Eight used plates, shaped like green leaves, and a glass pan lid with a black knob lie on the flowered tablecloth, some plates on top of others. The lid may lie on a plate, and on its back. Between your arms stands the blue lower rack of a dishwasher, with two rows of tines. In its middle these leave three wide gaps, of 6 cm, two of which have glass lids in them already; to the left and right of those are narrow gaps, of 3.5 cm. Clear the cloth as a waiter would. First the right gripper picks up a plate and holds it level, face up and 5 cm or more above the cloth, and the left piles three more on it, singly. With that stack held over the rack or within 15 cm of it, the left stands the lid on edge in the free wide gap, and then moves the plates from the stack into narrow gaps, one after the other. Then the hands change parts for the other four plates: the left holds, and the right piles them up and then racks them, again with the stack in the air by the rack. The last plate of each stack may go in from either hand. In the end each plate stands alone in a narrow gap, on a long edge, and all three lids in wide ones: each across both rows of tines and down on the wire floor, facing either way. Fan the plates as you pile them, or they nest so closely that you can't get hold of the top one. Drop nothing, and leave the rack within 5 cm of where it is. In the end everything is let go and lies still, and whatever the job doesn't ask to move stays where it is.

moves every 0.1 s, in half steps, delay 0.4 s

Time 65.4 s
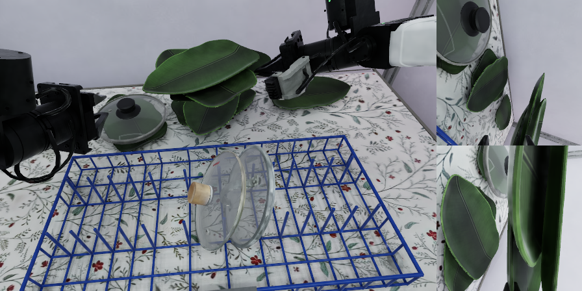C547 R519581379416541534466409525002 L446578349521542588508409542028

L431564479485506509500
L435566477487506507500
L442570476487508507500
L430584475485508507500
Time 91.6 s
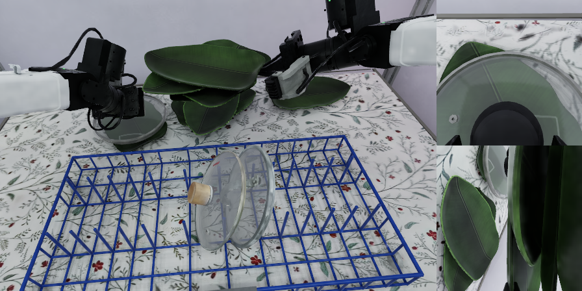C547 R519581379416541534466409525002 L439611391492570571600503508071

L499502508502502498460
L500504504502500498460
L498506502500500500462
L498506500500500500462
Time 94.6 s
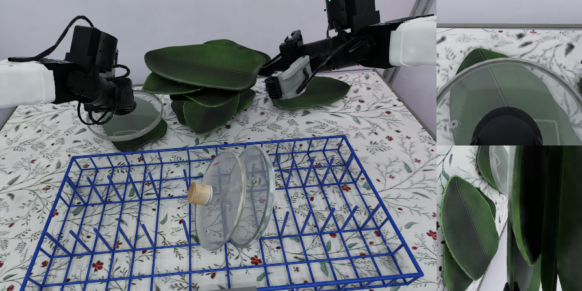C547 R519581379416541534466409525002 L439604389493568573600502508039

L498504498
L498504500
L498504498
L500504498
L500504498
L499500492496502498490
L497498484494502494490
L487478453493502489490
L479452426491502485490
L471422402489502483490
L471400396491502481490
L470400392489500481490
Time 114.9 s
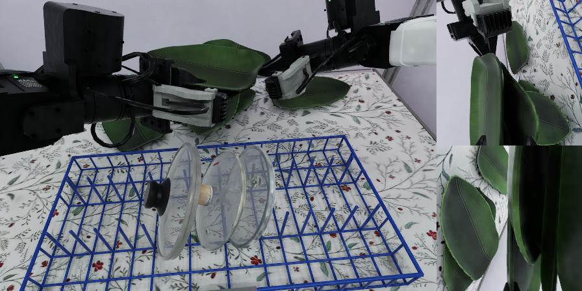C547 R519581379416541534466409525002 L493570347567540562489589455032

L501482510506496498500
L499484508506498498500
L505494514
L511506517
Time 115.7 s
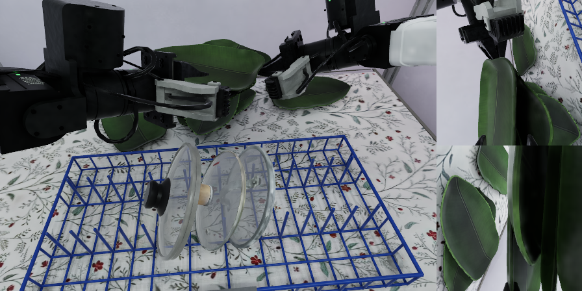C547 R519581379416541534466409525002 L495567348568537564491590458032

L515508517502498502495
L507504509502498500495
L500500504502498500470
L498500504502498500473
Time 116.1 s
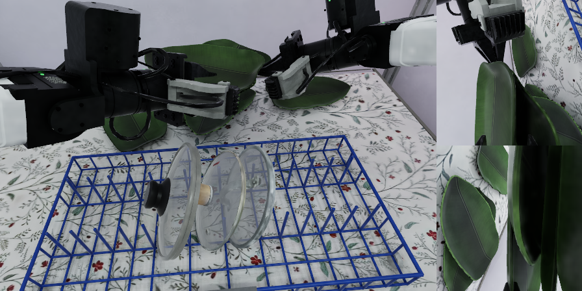C547 R519581379416541534466409525002 L498570351568537563490590458032

L498500502500498502486
hold
hold
hold
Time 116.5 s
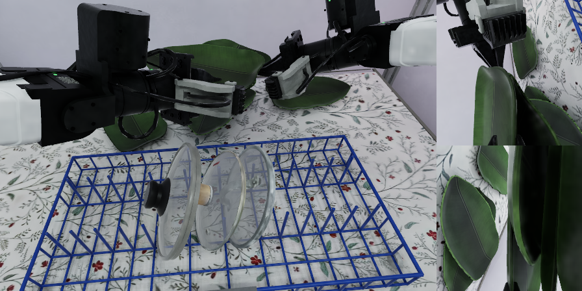C547 R519581379416541534466409525002 L500570353568537563490590458008

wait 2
L496484498
L494470494
L493454491
L493436489504500498499
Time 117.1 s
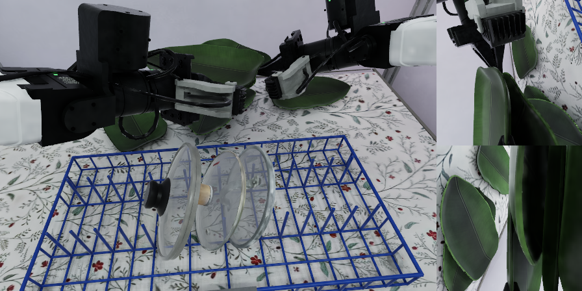C547 R519581379416541534466409525002 L500571353568537564490590458002

L495438490504500496499
L495442492506500494499
L497442492509500493499
L497444492509502493499
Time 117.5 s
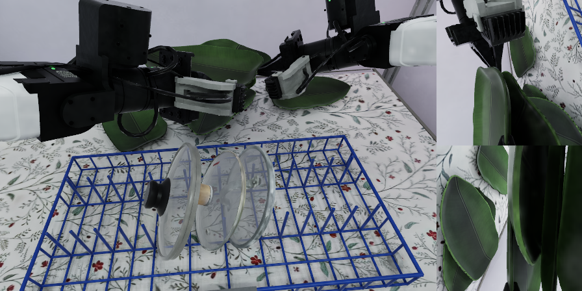C547 R519581379416541534466409525002 L499570353566540563489589456002

L497444492511502493499
L497444492511502493499
L497446492511502493499
L498450494511502493499
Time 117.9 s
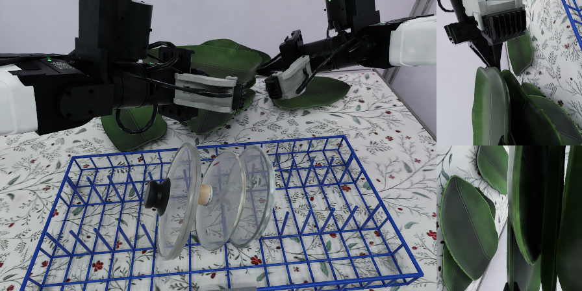C547 R519581379416541534466409525002 L499570353566542563488588454002

L500464496506502494499
L504486500
L506502502
L506508502
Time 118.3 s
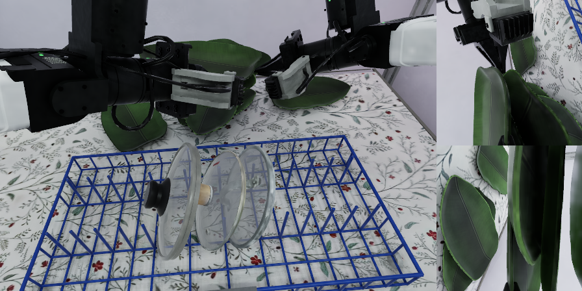C547 R519581379416541534466409525002 L498566352566540564489589456002

L506510502
L504508502
L504508502
L504508504
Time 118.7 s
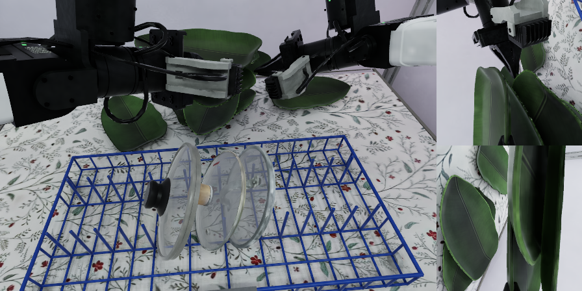C547 R519581379416541534466409525002 L498562351567537564490590458002

L504510504
L502510504
L502512504
L496520496494496502499
L491526489490494503499
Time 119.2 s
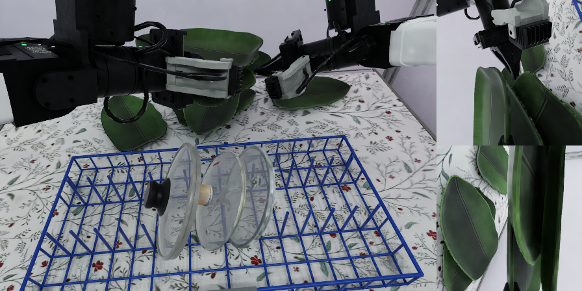C547 R519581379416541534466409525002 L498561351567537564491590458002

L480508468480484499499
L467494452471472492499
L460480443463464485499
L452464438461458479499
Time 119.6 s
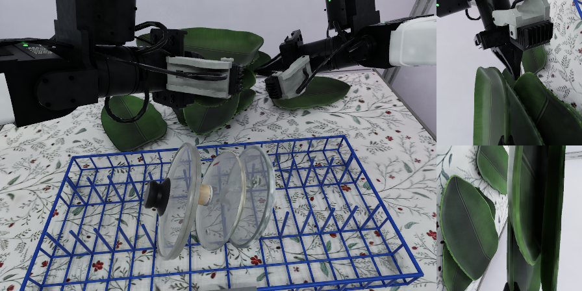C547 R519581379416541534466409525002 L499561351568536564491590458002

L450452448464454475499
L449460456462452473499
L449478462460452477499
L451484462458452477499
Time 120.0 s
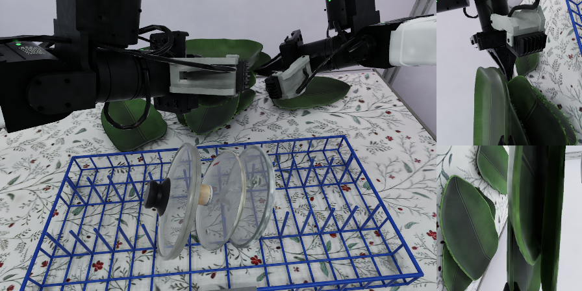C547 R519581379416541534466409525002 L499560346565540565499586449002

L451480462460452477499
L449470460462452477499
L445464458462452475499
L443464458462452475499
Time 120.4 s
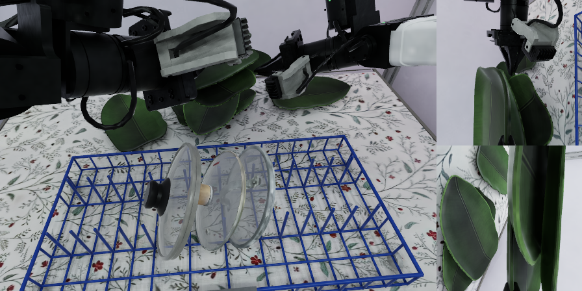C547 R519581379416541534466409525002 L496554340558542570519576438002

L441468456462450477499
L439476454461450479499
L439484454459450481499
L439494454459452481499
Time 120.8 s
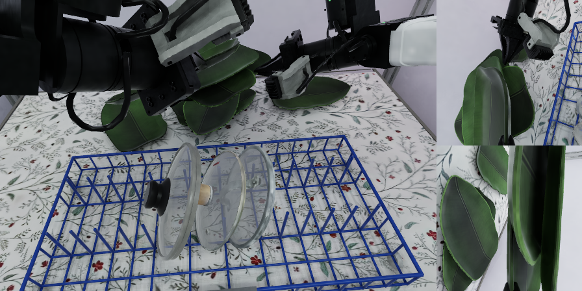C547 R519581379416541534466409525002 L494550335550548572541559431002

L435498457459450483499
L437504459457450485499
L435504457459452485499
L437506457459452485499
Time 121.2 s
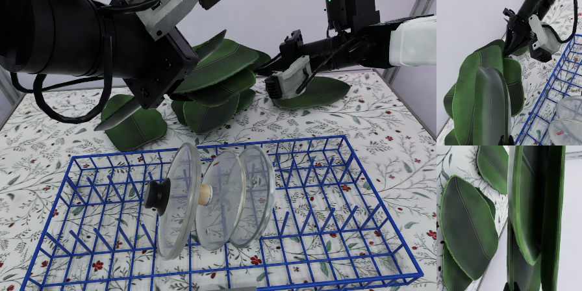C547 R519581379416541534466409525002 L492546330545553572558544431002

L437522459457454487499
L435526459455454487499
L432526465457454485499
L430526469457456483499
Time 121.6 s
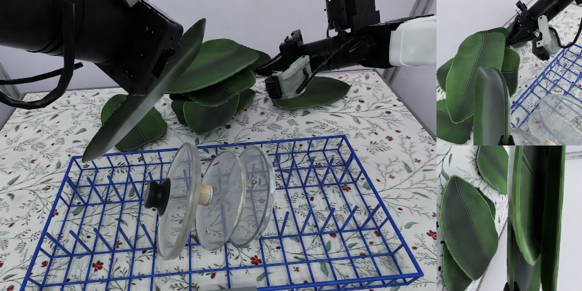C547 R519581379416541534466409525002 L488541325540559570575523438002

L431540477455456483499
L431544485455456483499
L432546495457454483499
L436546501457454483499
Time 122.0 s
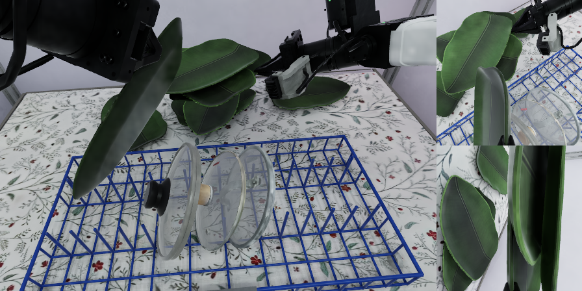C547 R519581379416541534466409525002 L484539321536565566586504449002

L444544502459456481499
L448546504459458481499
L455552513459460481499
L459562519457460481499
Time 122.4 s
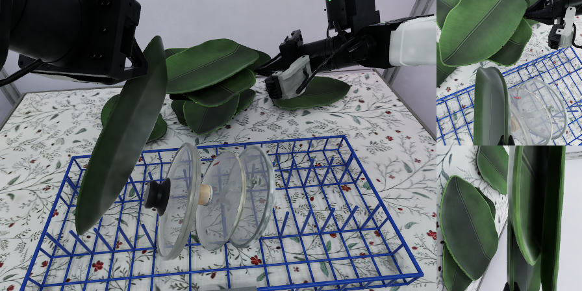C547 R519581379416541534466409525002 L479543320534572560593486466002

L465560514465470489499
L469566510470476498499
L472566504476484504499
L470568504477486506499
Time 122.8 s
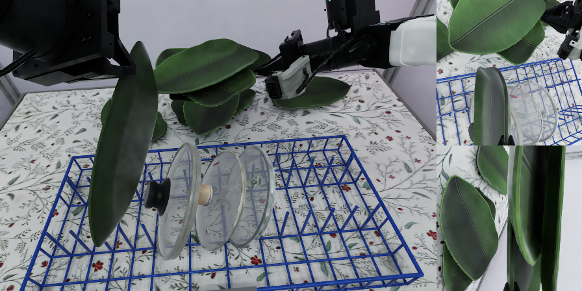C547 R519581379416541534466409525002 L475545323535575556594469485002

L465570508479488509499
L463568507481488511499
L468564506481488511499
L470562504483490511499
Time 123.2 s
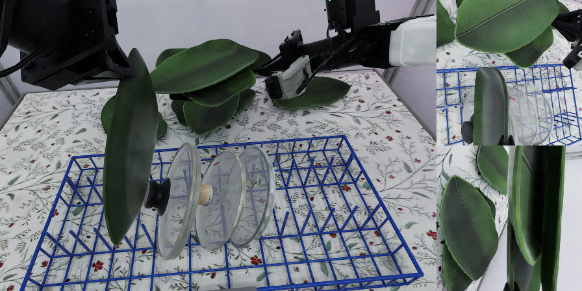C547 R519581379416541534466409525002 L474548326535577553592461495002

L470562504481490511499
L468562504481490511499
L468558500483490511499
L470554496483490511499
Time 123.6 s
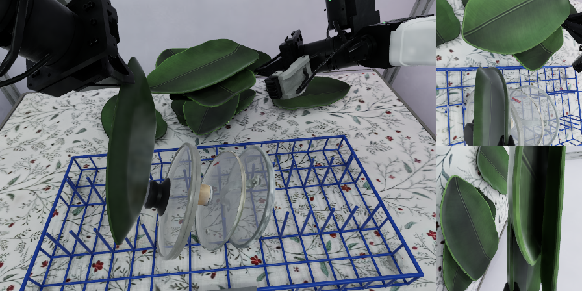C547 R519581379416541534466409525002 L472551328534578552592461499002

L473550492485492511499
L473546492485492511499
L473544492485492511499
L473546492485492511499
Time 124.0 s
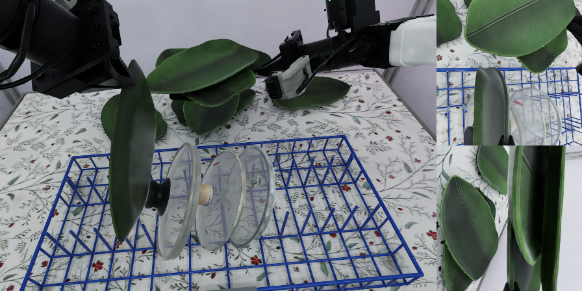C547 R519581379416541534466409525002 L472553329534579551592461501002

L474540492485494511499
L479532490489496509499
L485518491491498507499
L493512491496498504499
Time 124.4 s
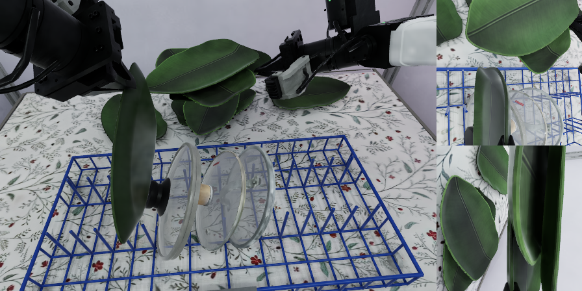C547 R519581379416541534466409525002 L471555329533580551592461502002

L496502496
hold
hold
L500496500
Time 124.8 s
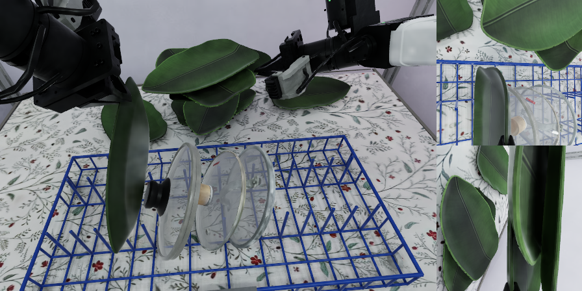C547 R519581379416541534466409525002 L469559328529583547593464506002

L500496500
L500496500
hold
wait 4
L492480493508500501499
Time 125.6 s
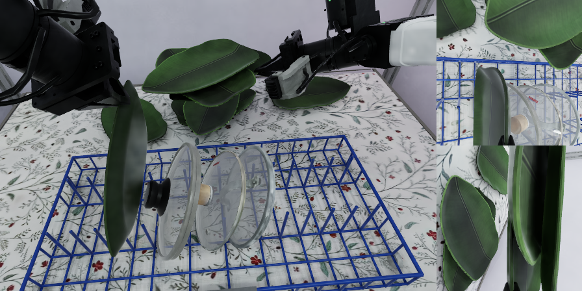C547 R519581379416541534466409525002 L468560328528584546593465507002

L485464487516498499499
L487466487520498499499
L493466489524500496499
L506486496523502494499
L514514505517504491499
L513540509513502493499
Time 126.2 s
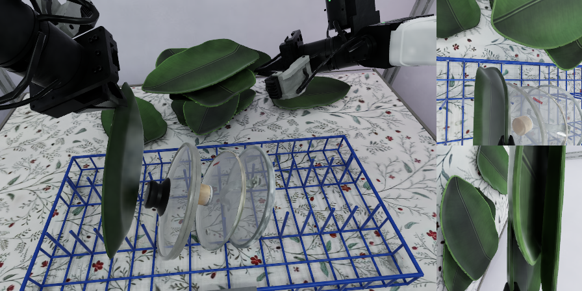C547 R519581379416541534466409525002 L466561327525584547594467508002

L515548513511504493499
L513550513513504491499
L511544513513504491499
L509536513513504489499
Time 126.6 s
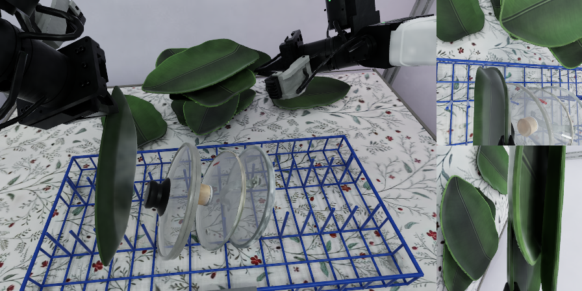C547 R519581379416541534466409525002 L465563325525582552594467507002

L509530513513504491499
L509526509511504493499
L508524507508504495499
L508514507506504496499
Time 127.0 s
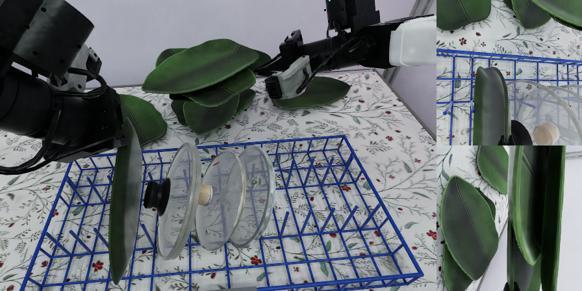C547 R519581379416541534466409525002 L464577325524583551594468507002

L506506504504504498499
L504504502
L502504502
L502504500
